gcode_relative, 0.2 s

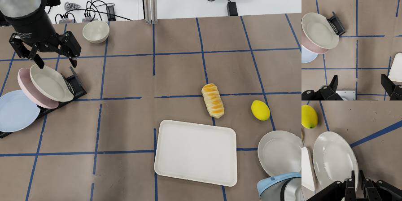R 244 -570 31, 23 56 -80, -29 -74 -60, 14. L 491 253 349, -11 2 -99, 0 -100 -2, 88. Camera 173 -15 785, 42 3 -91, -2 -100 -4

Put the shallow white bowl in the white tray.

T1 G91 G1 X-0.5 Y0.1 Z0.1 A0.0 B0.0 C0.0 S3.3
